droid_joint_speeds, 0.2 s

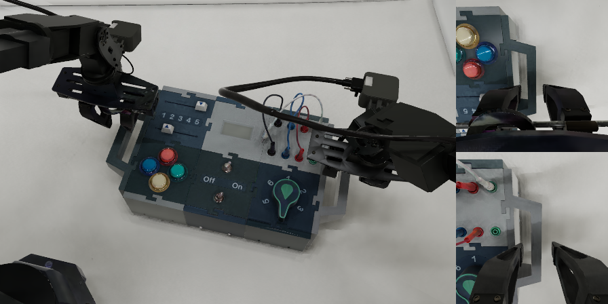R joints 36 6 34 -13 42 48, 302 -113 113, 20 -2 -98, -5 -100 1, 33. L joints -5 6 33 0 51 -3, 318 267 113, -1 1 -100, 6 100 1, 31. Camera -18 16 741, 45 9 -89, 20 -98 0

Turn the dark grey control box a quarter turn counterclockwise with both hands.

[0.00, 0.22, 0.10, -0.08, -0.30, 0.12, 0.53, -0.01, 0.21, 0.05, 0.00, -0.26, -0.01, 0.53]
